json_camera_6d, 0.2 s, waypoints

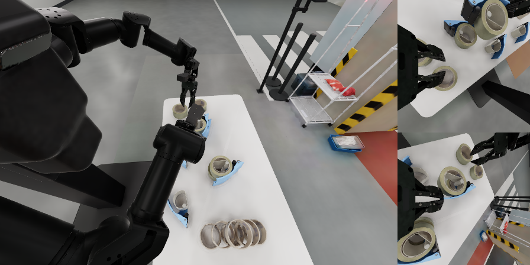R 17 27 710, 36 7 93, 83 43 -35, 2. L -79 -169 918, -18 84 51, -90 -35 26, 34. Camera 717, 0 -60 -80
{"right": {"position": [0.017, 0.027, 0.710], "rotation": [0.427, -0.898, -0.101, 0.830, 0.434, -0.351], "gripper": 0.002}, "left": {"position": [-0.079, -0.169, 0.918], "rotation": [-0.395, 0.414, -0.820, -0.901, -0.348, 0.259], "gripper": 0.034}}

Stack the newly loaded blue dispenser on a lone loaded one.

{"right": {"position": [0.029, -0.009, 0.765], "rotation": [0.519, -0.840, -0.157, 0.745, 0.535, -0.399], "gripper": 0.000}, "left": {"position": [-0.078, -0.173, 0.922], "rotation": [-0.390, 0.420, -0.820, -0.903, -0.347, 0.252], "gripper": 0.034}}
